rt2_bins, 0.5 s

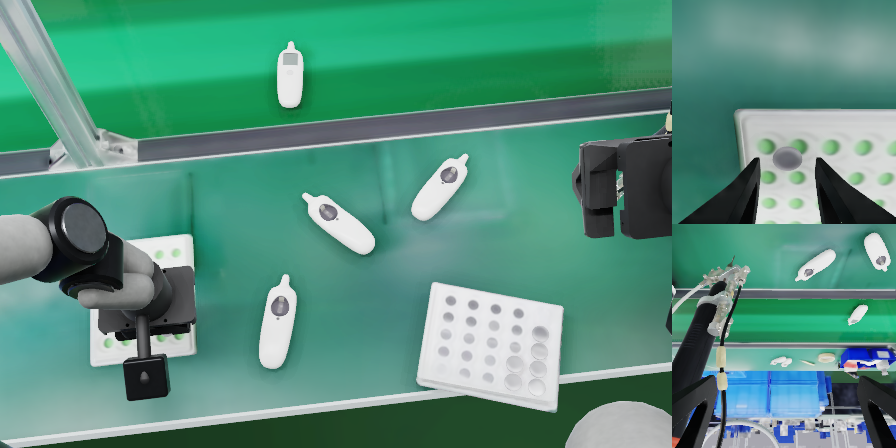R 278 -245 362, 56 2 -83, -2 100 0, 89. L 313 195 28, 0 0 -100, -3 100 0, 35. Camera 11 20 860, 45 -4 -89, -10 -100 0

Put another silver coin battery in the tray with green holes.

0 128 128 128 128 128 128 2 122 104 159 129 128 133 150
